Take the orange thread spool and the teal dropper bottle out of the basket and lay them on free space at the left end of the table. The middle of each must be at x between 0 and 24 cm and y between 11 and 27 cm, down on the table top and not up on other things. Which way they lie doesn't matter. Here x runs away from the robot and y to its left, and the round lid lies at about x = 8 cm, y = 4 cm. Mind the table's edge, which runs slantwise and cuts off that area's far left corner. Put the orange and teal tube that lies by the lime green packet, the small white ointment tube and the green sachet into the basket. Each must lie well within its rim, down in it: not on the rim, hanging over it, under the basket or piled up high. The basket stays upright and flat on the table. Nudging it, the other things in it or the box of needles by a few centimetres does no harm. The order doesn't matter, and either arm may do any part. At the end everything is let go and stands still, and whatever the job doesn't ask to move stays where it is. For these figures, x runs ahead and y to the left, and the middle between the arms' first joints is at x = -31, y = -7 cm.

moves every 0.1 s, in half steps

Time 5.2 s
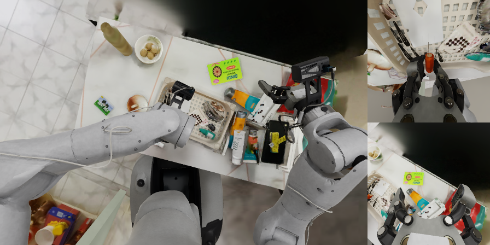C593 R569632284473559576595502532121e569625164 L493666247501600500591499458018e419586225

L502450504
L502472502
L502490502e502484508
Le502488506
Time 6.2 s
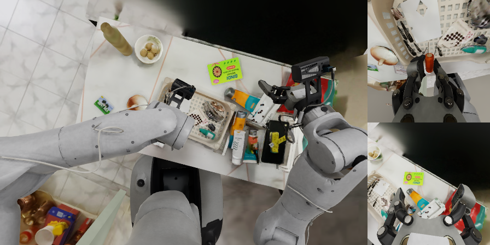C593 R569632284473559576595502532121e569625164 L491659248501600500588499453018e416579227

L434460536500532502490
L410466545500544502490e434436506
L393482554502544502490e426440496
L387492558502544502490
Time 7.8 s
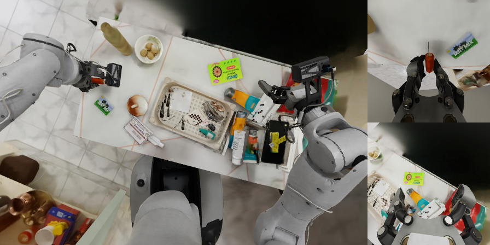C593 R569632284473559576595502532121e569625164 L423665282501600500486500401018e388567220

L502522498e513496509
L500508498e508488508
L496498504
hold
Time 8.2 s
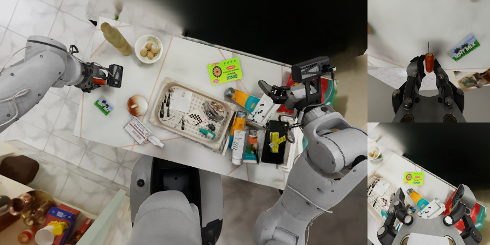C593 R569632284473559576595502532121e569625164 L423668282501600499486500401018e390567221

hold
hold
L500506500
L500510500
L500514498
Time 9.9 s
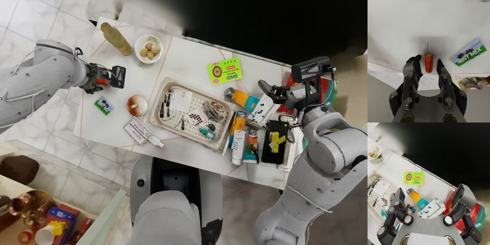C593 R569632284473559576595502532121e569625164 L423672282500600500486500401036e393563223

L498444500
L503440476500520500511
L507450446500542498511
L508478421500554498520
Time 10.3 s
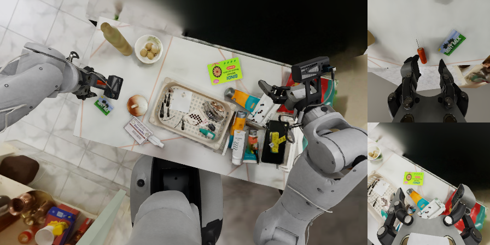C593 R569632284473559576595502532121e569625164 L424662275500600500466500406048e386556220

L506500418500558500515e467462478
L506520428498552500511e490470493
L499528450498546502505
L498528468498532502500
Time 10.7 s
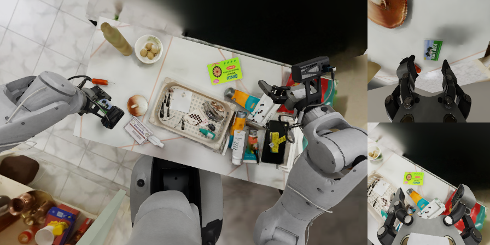C593 R569632284473559576595502532121e569625164 L425665262500600500435500424062e383552218

L501524480498520500500
L501514490500510500500e515486511
L500506494e513484509
hold
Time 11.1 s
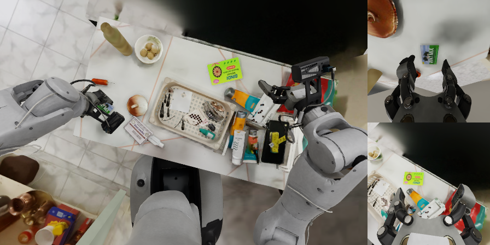C593 R569632284473559576595502532121e569625164 L425668260500600500430500428062e385550219

hold
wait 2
L502506500
L502510500
L500512500
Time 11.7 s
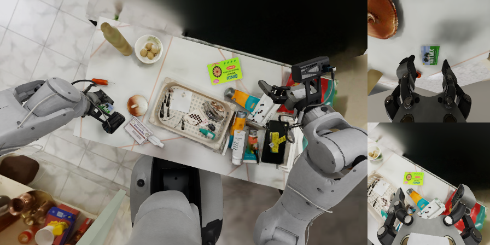C593 R569632284473559576595502532121e569625164 L426668260500600500430500429062e385551219

L498514500e521488515
L498516500e525486517
L494510500
L496512500
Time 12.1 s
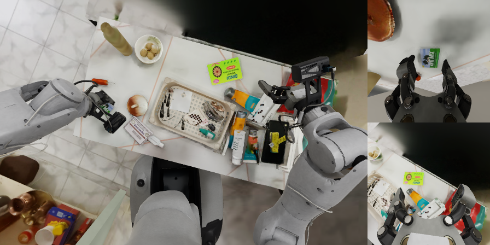C593 R569632284473559576595502532121e569625164 L426671260500600500430500429062e388549222

L500514500
L498514498e517498511
L500510500e519492511
L496504502
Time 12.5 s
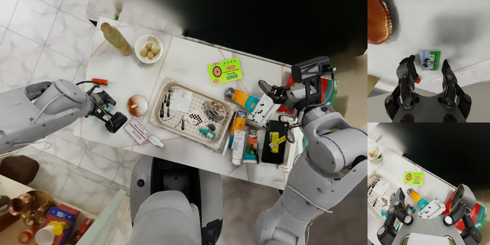C593 R569632284473559576595502532121e569625164 L426674260500600500430500429062e391549223

L498502502500500500460
L498500500500500500460
L498500500500500500460
L498500500500500500460e506494504
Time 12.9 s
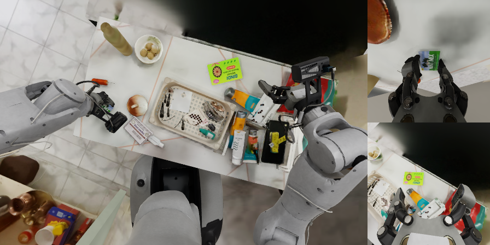C593 R569632284473559576595502532121e569625164 L426674260500600500430500428041e391549223

L498500500500500500460e506494504
L498500500500500500460
hold
L500482500
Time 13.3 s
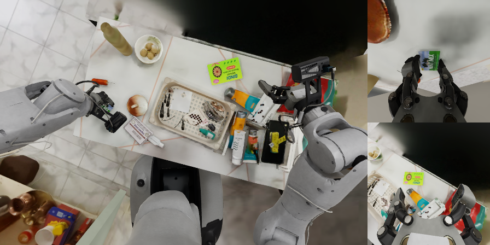C593 R569632284473559576595502532121e569625164 L425673260500600500430500429041e391547224

L500464500
L500450502
L500446502
L500456504
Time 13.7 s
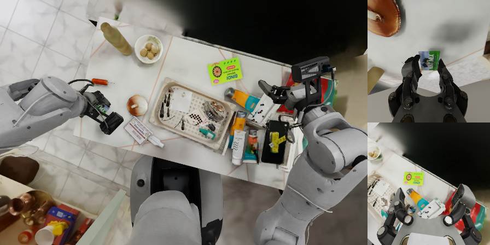C593 R569632284473559576595502532121e569625164 L425664260500600500430500429041e389542222

L500470504e508466500
L500484500e512476503
L498494500
hold
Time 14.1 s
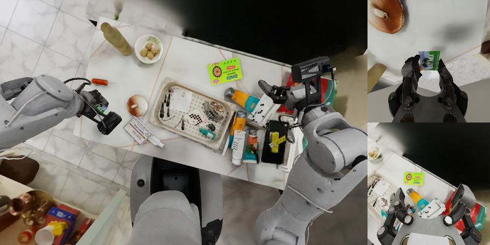C593 R569632284473559576595502532121e569625164 L425661261500600500430500428041e390538222

hold
L524484497498496500490
L546468494498492500490
L592466491502488498490
L619474484502484500490
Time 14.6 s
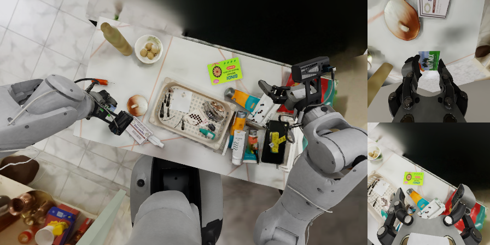C593 R569632284473559576595502532121e569625164 L438656259500600500437500422041e396536224

L639486477500484498490e578500538
L641498476500484498490
L639502477498484500490
L639500479498484500490
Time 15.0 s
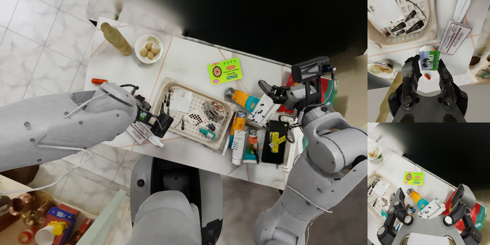C593 R569632284473559576595502532121e569625164 L466655254500600499449499414041e413538231

L639504479500484500490e585542521
L639506479500486500490e581554516
L599536481498486496490
L557564489500484496490
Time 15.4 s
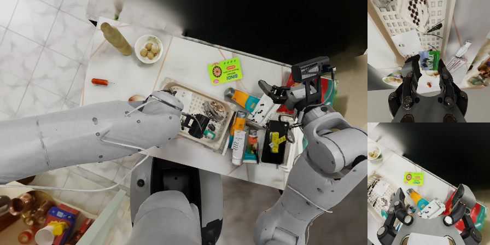C593 R569632284473559576595502532121e569625164 L489659252501600500459500409041e428547234

L518562493500490500490
L506546494
L500524500
L500508498
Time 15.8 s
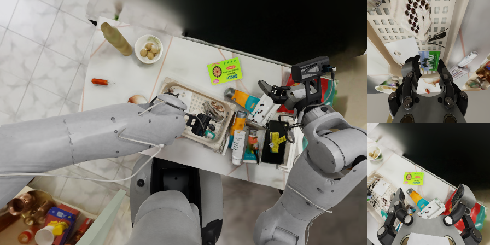C593 R569632284473559576595502532121e569625164 L490667251500600500462500408041e431553234

L500502500
hold
L500506500
L500512500
L500514500
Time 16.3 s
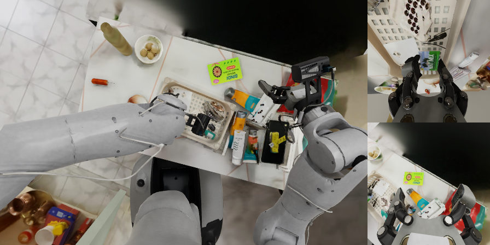C593 R569632284473559576595502532121e569625164 L490668251500600500462500408041e432554234

L500514500
L500514500
L500514500
L502512500
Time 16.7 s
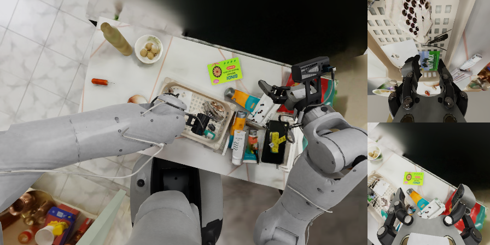C593 R569632284473559576595502532121e569625164 L490670251500600500462500408041e432556234

L502512500
L500508498500500500514
L500504498498500500514
L500502500498500500512
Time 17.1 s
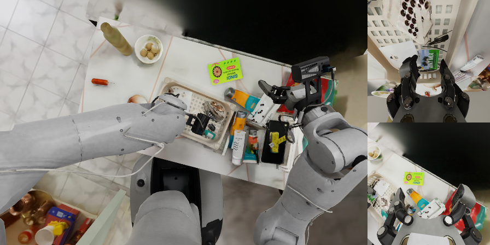C593 R569632284473559576595502532121e569625164 L490671251500600500462500408052e433556234

hold
hold
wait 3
L500476498
L500452500
